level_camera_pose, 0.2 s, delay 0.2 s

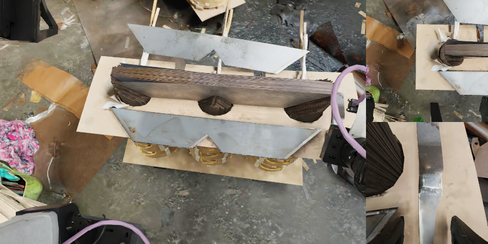R 285 526 173, 16 80 58, 96 0 -27, 40. L -250 264 261, 5 90 44, 99 0 -11, 90. Camera 559, -7 92 38, 100 8 0
R571631293516580558596500473040 L437566315505590544599500489090

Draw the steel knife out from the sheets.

R572634295517577561596500473040
